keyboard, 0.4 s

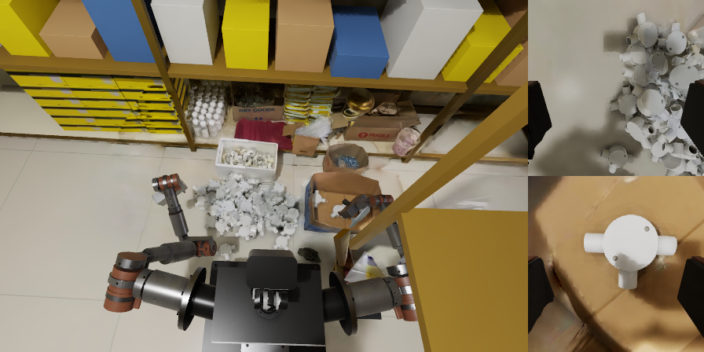R 490 1476 575, -20 95 22, 74 0 67, 72. L -415 1268 562, -1 96 27, 78 -16 60, 72. Camera 1607, 2 88 47, 100 -2 0

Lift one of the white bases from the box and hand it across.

R> d28 f53 s10 e2 l1
